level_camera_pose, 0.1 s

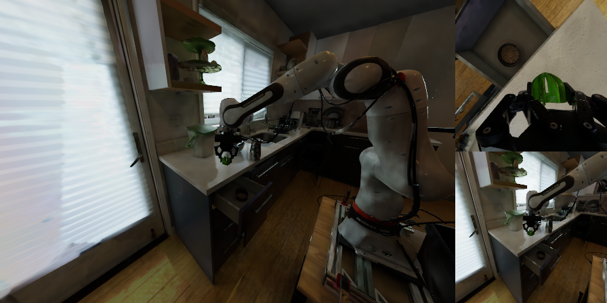R -5 325 695, -2 100 -1, -100 -2 2, 57. Camera 413, 0 36 93, 100 -1 0
R499581424498600499400498502057

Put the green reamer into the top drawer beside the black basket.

R502581421500600499400500502017
